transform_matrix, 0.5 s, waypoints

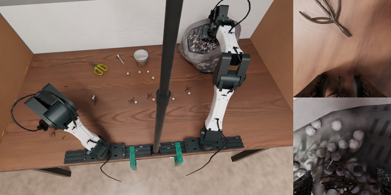R 572 -366 228, 69 -13 -72, -19 -98 0, 65. L 176 485 14, -7 13 -99, 91 42 -1, 27. Camera -199 43 879, 51 -3 -86, -8 -100 -2
right matrix: 0.702 -0.193 0.686 0.572 -0.139 -0.981 -0.134 -0.366 0.699 -0.001 -0.715 0.228; gripper: 0.065
left matrix: -0.411 0.909 -0.067 0.176 0.899 0.417 0.131 0.485 0.148 -0.007 -0.989 0.014; gripper: 0.027

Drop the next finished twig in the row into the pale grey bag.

right matrix: 0.699 -0.197 0.688 0.573 -0.138 -0.980 -0.141 -0.366 0.702 0.003 -0.712 0.230; gripper: 0.059
left matrix: -0.410 0.909 -0.071 0.175 0.900 0.416 0.128 0.484 0.146 -0.011 -0.989 0.012
